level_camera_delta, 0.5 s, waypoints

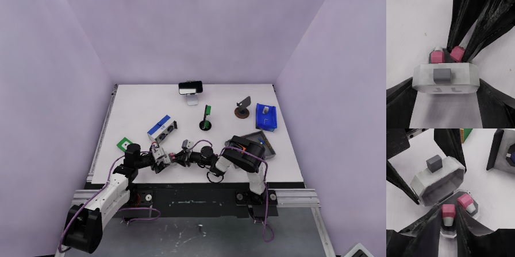R -90 890 362, -98 10 20, 20 8 98, 15. L -139 886 357, 82 39 42, 42 8 -90, 67. Camera 951, 0 85 52, 100 0 0

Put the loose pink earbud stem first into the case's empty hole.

R500504499500500500485 L500500500500500500460
